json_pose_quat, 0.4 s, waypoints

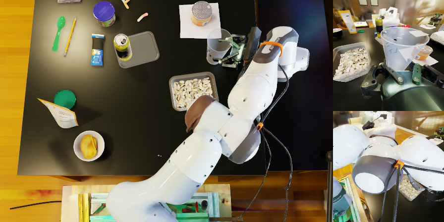R 626 -262 81, 29 86 -42, 95 -31 1, 76. Camera 38 -53 1416, 25 -1 -97, -1 -100 0
{"arm": {"position": [0.626, -0.262, 0.081], "rotation": [0.314, -0.680, -0.496, -0.440], "gripper": 0.076}}

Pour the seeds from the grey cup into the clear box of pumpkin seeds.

{"arm": {"position": [0.628, -0.263, 0.080], "rotation": [0.318, -0.685, -0.490, -0.435], "gripper": 0.037}}
